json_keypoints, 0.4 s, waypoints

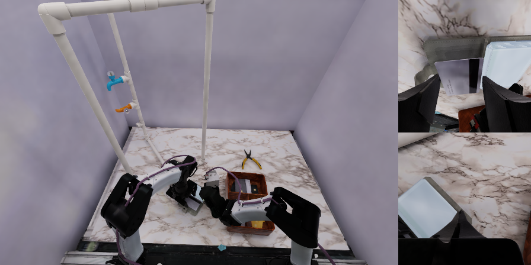R 308 24 32, 87 21 -45, 23 -97 1, 0. L 258 115 32, 4 -2 -100, 85 -53 5, 53. Camera -85 68 834, 71 0 -71, 2 -100 1
{"right": {"points": [203.7, -0.4, 86.6, 305.5, 34.1, 32.3, 310.2, 14.6, 32.4]}, "left": {"points": [252.5, 118.2, 152.0, 288.8, 95.8, 34.0, 226.6, 134.7, 30.3]}}

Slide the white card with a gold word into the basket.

{"right": {"points": [200.2, -3.8, 82.8, 300.4, 28.6, 24.4, 305.1, 9.1, 25.1]}, "left": {"points": [257.4, 115.4, 172.2, 290.8, 94.3, 53.9, 233.5, 131.0, 50.8]}}
